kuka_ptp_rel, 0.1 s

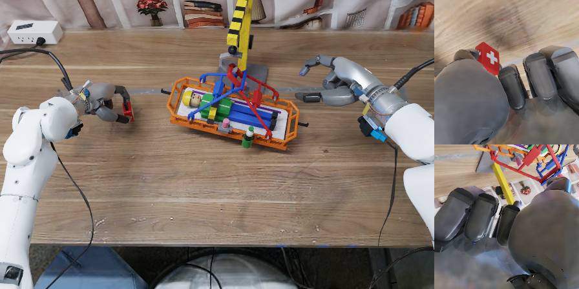R joints -60 -29 3 -123 -19 -17 35, 565 -159 250, 20 75 -62, -96 26 0, 54, tips -40 -138 230, -35 -199 231, -10 -145 132, 11 -149 125, 27 -153 115. L joints 43 32 6 -86 48 -3 -38, 631 268 73, 6 -37 -93, 97 23 -3, 36, tips -30 143 236, -30 189 236, -4 146 139, 19 148 135, 33 153 123. Camera 38 34 879, 52 -1 -86, -2 -100 0

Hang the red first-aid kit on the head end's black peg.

R: GRIP(55.8)
L: PTP_REL {A1 -5.63, A2 -0.50, A3 3.27, A4 7.48, A5 -0.31, A6 -6.55, A7 1.18}
L: GRIP(0.0)
